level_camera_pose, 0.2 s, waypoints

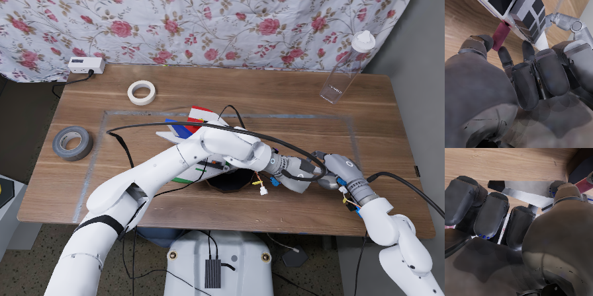R 282 789 303, -50 84 21, -31 5 -95, 22, tips -37 -152 231, -36 -185 234, -13 -144 135, 8 -147 132, 28 -154 129. L 226 795 270, 18 86 47, 97 -8 -22, 11, tips -55 156 221, -57 176 223, -25 147 126, -5 154 128, 13 161 121. Camera 947, 1 90 43, 100 -1 0
R571697326450584521469505405022t500500500i500500500m500500500r500500500l500500500 L556699317518586547597492478011t500500500i500500500m500500500r500500500l500500500

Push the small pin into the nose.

R571697326450584521469505405000i500501500 L556699318518586548597492479000
